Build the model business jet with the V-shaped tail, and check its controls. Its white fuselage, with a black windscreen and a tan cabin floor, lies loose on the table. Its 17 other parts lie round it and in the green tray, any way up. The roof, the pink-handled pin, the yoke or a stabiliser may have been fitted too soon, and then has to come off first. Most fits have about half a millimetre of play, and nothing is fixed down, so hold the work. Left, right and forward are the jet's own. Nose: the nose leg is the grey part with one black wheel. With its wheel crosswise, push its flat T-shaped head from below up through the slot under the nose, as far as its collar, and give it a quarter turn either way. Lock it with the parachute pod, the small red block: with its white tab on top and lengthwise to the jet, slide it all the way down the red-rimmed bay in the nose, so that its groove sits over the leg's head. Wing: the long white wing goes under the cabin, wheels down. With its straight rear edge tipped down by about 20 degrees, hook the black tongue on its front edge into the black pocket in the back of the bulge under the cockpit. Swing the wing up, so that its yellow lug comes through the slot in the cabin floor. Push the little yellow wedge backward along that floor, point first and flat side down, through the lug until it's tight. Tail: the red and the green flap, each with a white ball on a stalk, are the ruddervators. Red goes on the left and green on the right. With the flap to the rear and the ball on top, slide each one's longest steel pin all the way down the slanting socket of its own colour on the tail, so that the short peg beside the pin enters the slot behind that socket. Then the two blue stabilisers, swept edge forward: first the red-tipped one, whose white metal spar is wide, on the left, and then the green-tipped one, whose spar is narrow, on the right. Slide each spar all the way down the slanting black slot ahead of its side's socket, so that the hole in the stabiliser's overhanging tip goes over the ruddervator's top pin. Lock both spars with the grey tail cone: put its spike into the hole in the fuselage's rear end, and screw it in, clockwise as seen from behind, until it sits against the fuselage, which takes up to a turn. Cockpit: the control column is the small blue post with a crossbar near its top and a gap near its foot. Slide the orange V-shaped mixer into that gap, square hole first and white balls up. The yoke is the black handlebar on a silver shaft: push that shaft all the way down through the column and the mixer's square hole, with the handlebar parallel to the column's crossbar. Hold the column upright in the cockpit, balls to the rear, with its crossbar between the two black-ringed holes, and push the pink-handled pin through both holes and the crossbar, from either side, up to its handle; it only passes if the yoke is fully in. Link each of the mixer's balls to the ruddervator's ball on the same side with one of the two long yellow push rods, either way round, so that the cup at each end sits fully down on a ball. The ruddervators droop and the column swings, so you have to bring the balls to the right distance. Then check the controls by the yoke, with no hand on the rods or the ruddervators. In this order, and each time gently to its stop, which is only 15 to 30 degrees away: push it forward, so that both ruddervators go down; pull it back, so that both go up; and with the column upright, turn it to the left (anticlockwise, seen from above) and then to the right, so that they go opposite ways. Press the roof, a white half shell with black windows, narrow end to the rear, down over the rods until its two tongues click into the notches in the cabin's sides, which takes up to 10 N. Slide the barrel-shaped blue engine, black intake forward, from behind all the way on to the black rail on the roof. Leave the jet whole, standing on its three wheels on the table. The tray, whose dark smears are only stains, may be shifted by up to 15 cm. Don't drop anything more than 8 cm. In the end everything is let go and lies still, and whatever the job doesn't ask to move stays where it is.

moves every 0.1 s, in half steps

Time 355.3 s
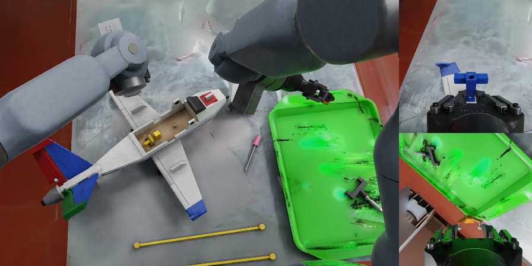C565 R566683354574565519441549564045e538555306 L455700370489592537595498532018e413598273

R409488498477424488490 L502498508e492538502
R400490502484424492490 L497500501e478548494
R394490507489424498490e514480485 L501504498
R381490506494422506490e526472481
R370490504498422511490 Le489528495
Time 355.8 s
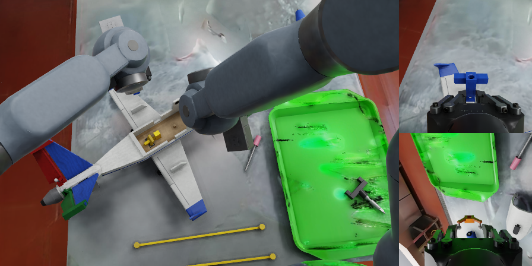C565 R538680358547566558416554506045e541551303 L455700370489593536595499532018e412604273

R358490501503424518490 Le487536494
R351492502507428523490e539488501 L503502499
R355500499513446529490e533514530 L503500499
R362516492514462535490
R380522492512474531490 Le493524496
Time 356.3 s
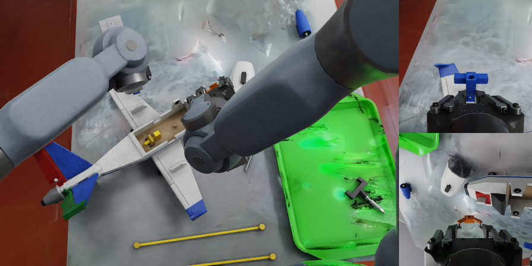C565 R501679360495563578412535467045e544551304 L455700370489593536595498532018e411608273

R400524494510484525490e476554546 Le492530495
R416522499511494523490e479564553
R426526499510500522490
R427526500509500520490
R426524501509498520490e470570538
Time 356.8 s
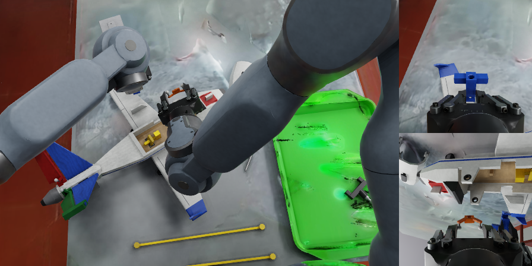C565 R481685360480552583409521465045e536566314 L456700370489593536595498532018e410612272

R428522502511498521490e485584547 Le495520497
R432526500510502522490 Le495522497
R429528501508502521490
R432534503505502522490
R442530511506502518490e506606532
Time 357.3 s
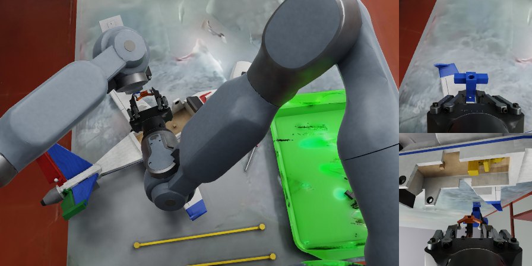C565 R462690361470539587407507465045e536592326 L456700370489593536595498532018e410615272

R460534520504504512490e502586520
R476524523503502507490
R490518520
R495506511e516524508
R500502504e516520508 Le497510498
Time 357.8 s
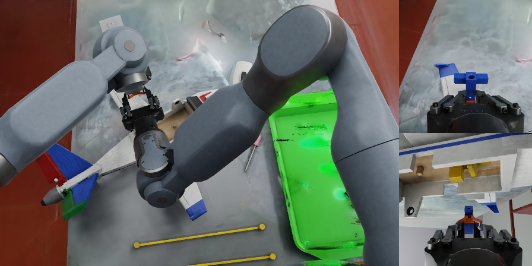C565 R458695365470536588406504466045e537604329 L455700370489593536595498532018e410615272

Le497510498
hold
hold
hold
R500504504
R499506509501496503490
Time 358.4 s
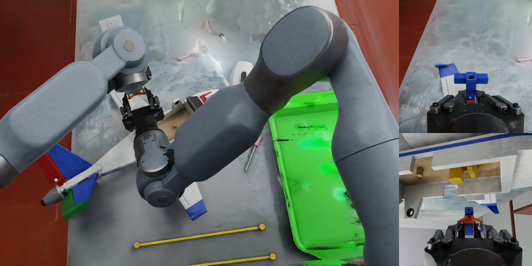C565 R457695365469536588406503466045e539606330 L455700370489593536595498532018e410616272

R498508511e532536513
R501510510e535546512
R500514507
R496508510
R497508512e523540505
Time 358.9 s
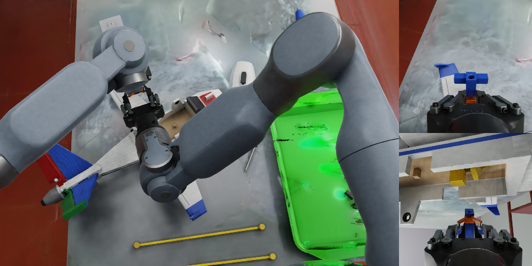C565 R457697368467535588407503464045e544612332 L455700370489593536595498532018e410616272

R496508510e529550506
R500510512
R496508510
R499506506e509520501
Re509518501
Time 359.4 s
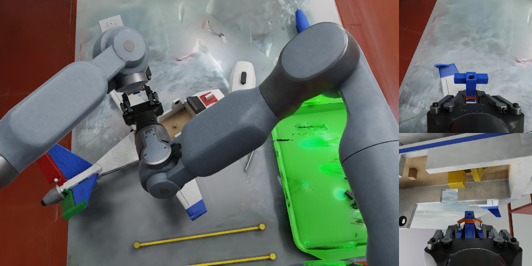C565 R456699370468535588407502464045e548619332 L455700370489593536595498532018e410616272

hold
hold
hold
R500500500500500500514
R500500500500500500514
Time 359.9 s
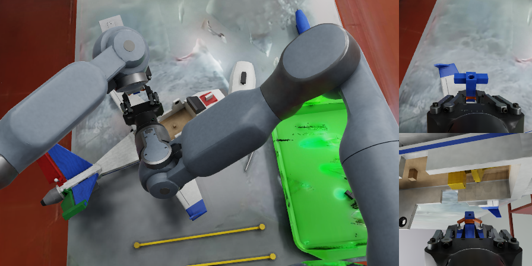C565 R456699370468536588407502465050e548620332 L455700370489593536595498532018e410616272

R500500500500500500512
R500500500500500500505
hold
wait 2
R503496492
R504494486
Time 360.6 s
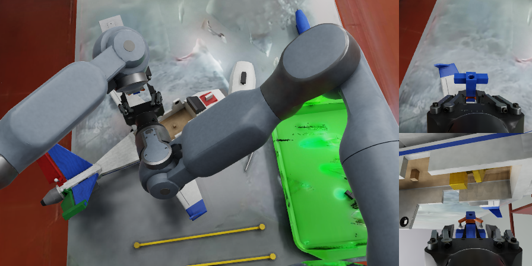C565 R457699369468536588406503465058e549620333 L455700370489593536595498532018e410616272

R504490479
R505488477e512512500
R503488476e513516501
R507496474
R507490474498498499500
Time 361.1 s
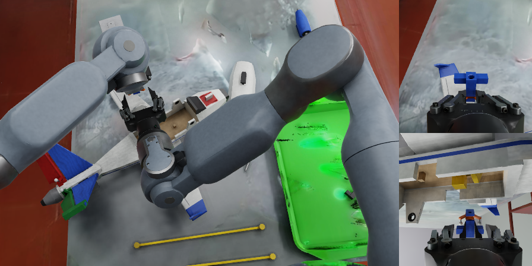C565 R459696364468536588406503465058e552621333 L455700370489593536595498532018e410616272

R510486476499496497500
R523466479504482493500
R537454478506470490500e585452510
R549448478506468487500e603440505
R546450472505468489500
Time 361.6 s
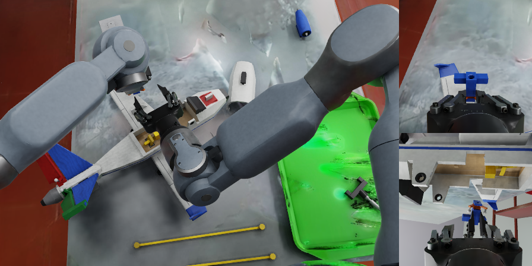C565 R467687360454535582415512448058e568610333 L455700370489593536595498532018e410616272

R564454469503462480500
R590466469500460469500
R607468468498458466500
R609470464496456465500e665392409
R629468467492460460500e673404372
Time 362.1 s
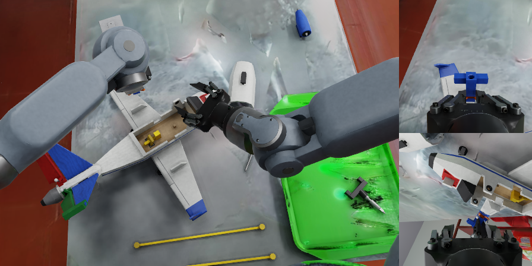C565 R491680353440554559448530420058e605588319 L455700370489593536595498532018e410616272

R641466465490460456500
R642482473483476459500
R638502479480490457500
R632512481480494457507e526444424
R635514487480496457507e491408438
